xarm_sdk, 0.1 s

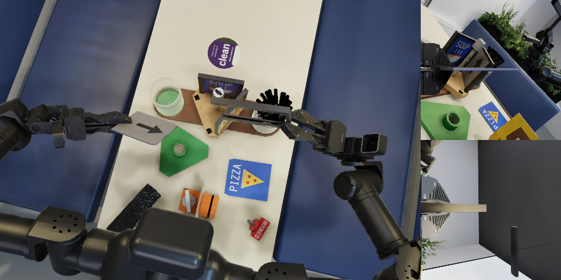R 393 -196 427, 0 87 50, 100 1 -1, 14. L 346 235 203, 31 -92 -24, -72 -7 -69, 4. Camera 166 -68 1259, 17 4 -98, 22 -98 -1
right.set_servo_cartesian([393.0, -196.3, 426.7, -0.7, -60.3, -89.0])
right.set_gripper_position(112)
left.set_servo_cartesian([345.9, 234.9, 203.0, -108.9, -43.2, -148.2])
left.set_gripper_position(32)

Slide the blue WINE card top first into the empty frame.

right.set_servo_cartesian([392.9, -196.2, 426.8, -0.5, -60.3, -89.1])
right.set_gripper_position(0)
left.set_servo_cartesian([353.3, 210.0, 237.9, -116.1, -50.5, -144.5])
left.set_gripper_position(0)
